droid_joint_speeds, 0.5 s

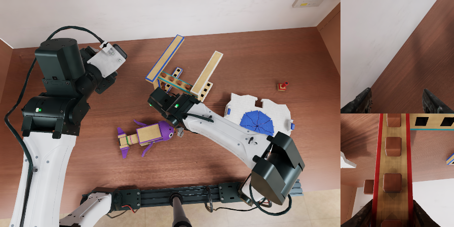R joints 45 104 80 -58 43 -104, 331 -74 147, 55 -42 -72, 56 82 -5, 31. L joints -8 75 84 -41 0 49, 391 197 353, 84 -11 -54, -49 -59 -64, 45. Camera 72 31 786, 32 -2 -95, -7 -100 0

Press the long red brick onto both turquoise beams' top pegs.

[-0.13, -0.10, 0.19, -0.13, -0.34, 0.36, 1.00, 0.00, 0.00, 0.00, 0.00, 0.00, 0.00, 0.53]
